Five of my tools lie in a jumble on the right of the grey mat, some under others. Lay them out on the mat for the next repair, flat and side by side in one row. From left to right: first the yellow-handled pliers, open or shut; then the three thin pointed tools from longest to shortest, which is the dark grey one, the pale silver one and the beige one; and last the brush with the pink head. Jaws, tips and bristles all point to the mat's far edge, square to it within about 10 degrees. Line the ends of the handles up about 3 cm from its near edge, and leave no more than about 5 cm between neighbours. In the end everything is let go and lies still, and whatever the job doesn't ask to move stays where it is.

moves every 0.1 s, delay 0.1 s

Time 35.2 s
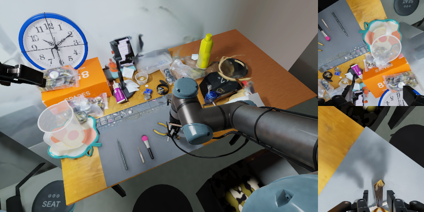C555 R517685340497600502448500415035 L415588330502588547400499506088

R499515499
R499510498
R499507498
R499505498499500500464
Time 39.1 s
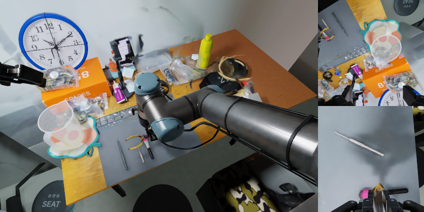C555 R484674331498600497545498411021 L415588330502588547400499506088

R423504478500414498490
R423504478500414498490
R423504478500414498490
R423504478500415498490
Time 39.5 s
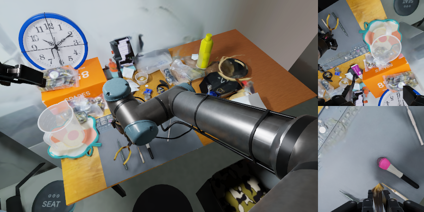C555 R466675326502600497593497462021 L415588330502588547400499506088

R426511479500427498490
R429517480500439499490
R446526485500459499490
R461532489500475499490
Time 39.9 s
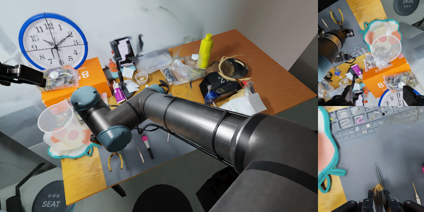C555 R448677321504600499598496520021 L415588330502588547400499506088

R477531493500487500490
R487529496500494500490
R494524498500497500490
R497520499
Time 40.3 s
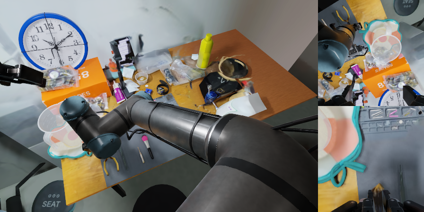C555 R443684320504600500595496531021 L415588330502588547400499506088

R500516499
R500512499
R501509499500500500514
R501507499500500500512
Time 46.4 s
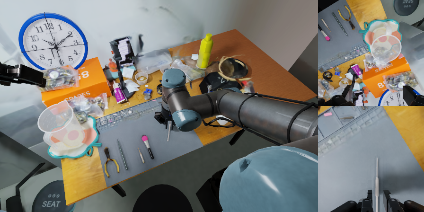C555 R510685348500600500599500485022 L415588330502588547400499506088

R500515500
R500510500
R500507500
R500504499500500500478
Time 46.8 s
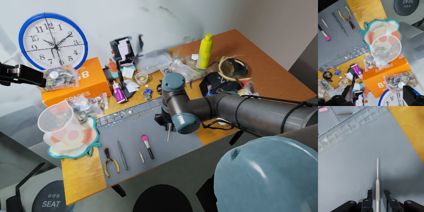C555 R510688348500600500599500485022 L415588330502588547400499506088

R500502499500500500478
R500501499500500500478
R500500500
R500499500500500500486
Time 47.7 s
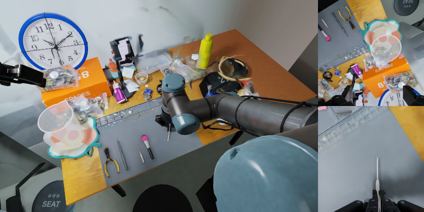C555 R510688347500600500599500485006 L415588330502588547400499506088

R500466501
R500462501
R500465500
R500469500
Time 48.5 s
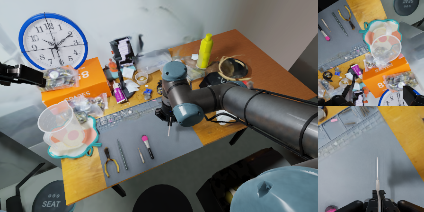C555 R510675347500600500599500485006 L415588330502588547400499506088

R500494501
R500496501
R500497501
R500498500
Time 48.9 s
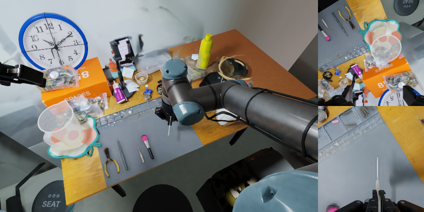C555 R510674348500600500599500485006 L415588330502588547400499506088

hold
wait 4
R495501497
R490502493
R477502484500495500494
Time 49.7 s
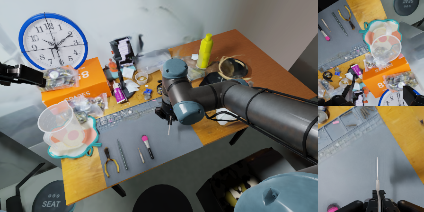C555 R510673348500600500599500485006 L415588330502588547400499506088

R466503476500490500494
R448503464500481500494
R433504454500473500494
R421504445500467500494
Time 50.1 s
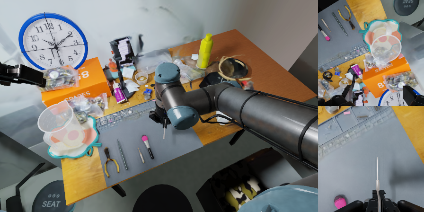C555 R501674341500600500600500495006 L415588330502588547400499506088

R413505439500463500494
R414510439500464500494
R417514442500466500494
R435523454500475500494
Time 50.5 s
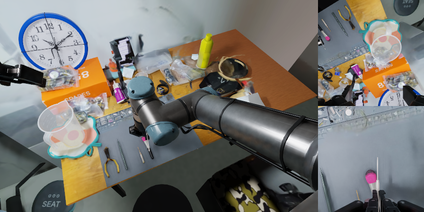C555 R481675327500600500597500524006 L415588330502588547400499506088

R451531465500483500494
R470532478500490500494
R482531487500495500494
R491527493
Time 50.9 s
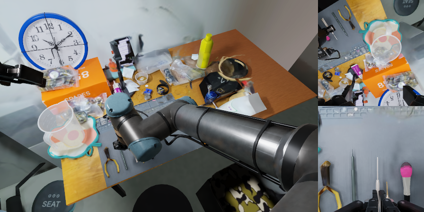C555 R470682320500600500593500537006 L415588330502588547400499506088

R496522496
R498517497
R499513498
R499509498500500499514
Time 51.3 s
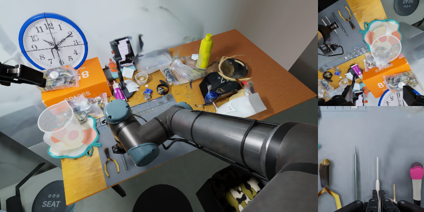C555 R469687319500600500593500538006 L415588330502588547400499506088

R499507499500500499512
R500505499500500499512
R500503499500500500512
R500502499500500500510
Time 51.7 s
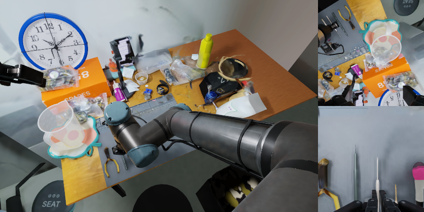C555 R469688319500600500593500538019 L415588330502588547400499506088

hold
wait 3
R500492500
R500482500
R502459501
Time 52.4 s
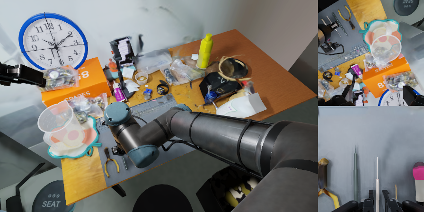C555 R469688319500600500593500538018 L415588330502588547400499506088

R504438504
R522427514
R539423525
R557431535
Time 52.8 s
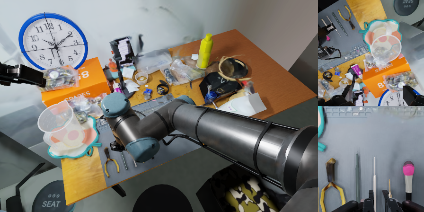C555 R471674320500600500593500538018 L415588330502588547400499506088

R570440542
R568452541
R562462537
R549472529
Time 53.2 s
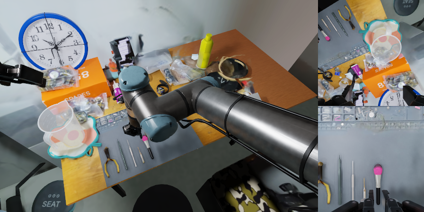C555 R487660330500600500593500538018 L415588330502588547400499506088

R537479522
R526485516
R519489512
R512493508
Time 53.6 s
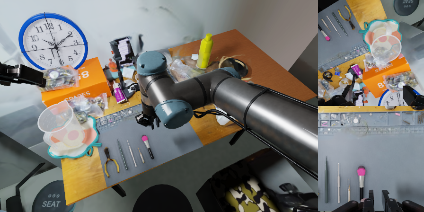C555 R495656335500600500593500538018 L415588330502588547400499506088

R507495505
R504497503
R502498502
R501498501
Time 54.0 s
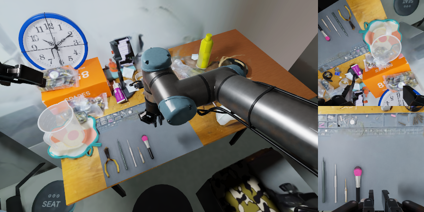C555 R497655336500600500593500538018 L415588330502588547400499506088

hold
hold
hold
hold
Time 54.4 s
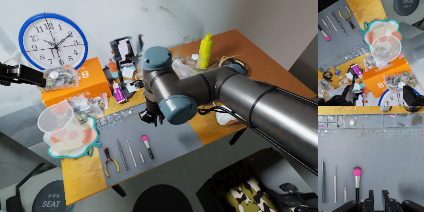C555 R497654336500600500593500538018 L415588330502588547400499506088

hold
hold
hold
hold
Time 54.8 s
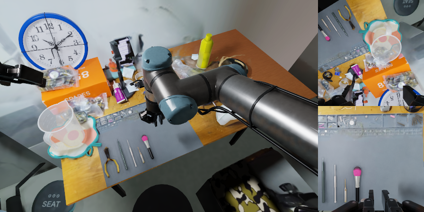C555 R497654336500600500593500538018 L415588330502588547400499506088

hold
hold
hold
hold
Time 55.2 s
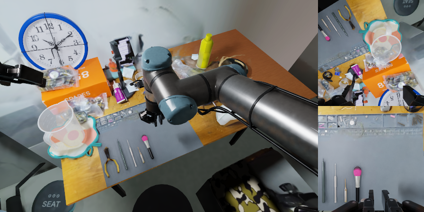C555 R497654336500600500593500538018 L415588330502588547400499506088

hold
hold
hold
hold
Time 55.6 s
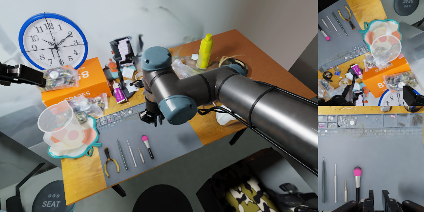C555 R497654336500600500593500538018 L415588330502588547400499506088

done
